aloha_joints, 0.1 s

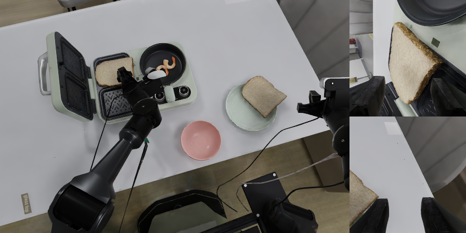R joints -33 64 -42 7 21 -26, 279 -468 196, 65 -41 -63, -34 -91 25, 33. L joints -39 126 -97 65 50 -5, 506 61 111, 79 25 -56, -54 -14 -83, 48. Camera 146 -15 763, 30 -7 -95, -25 -97 -1
[-0.676, 2.207, -1.698, 1.141, 0.870, -0.088, 0.58, -0.578, 1.117, -0.730, 0.130, 0.370, -0.445, 0.39]

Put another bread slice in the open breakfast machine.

[-0.700, 2.159, -1.694, 1.091, 0.907, -0.052, 0.59, -0.578, 1.117, -0.730, 0.130, 0.370, -0.445, 0.41]
